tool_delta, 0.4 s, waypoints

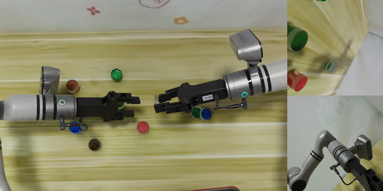R 40 623 133, -95 27 -17, 8 73 67, 34. L -33 710 140, 92 39 8, 30 -82 48, 46. Camera 863, 0 97 23, 100 0 0

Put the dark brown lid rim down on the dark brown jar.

R500500500500500500489 L454574488467472459501
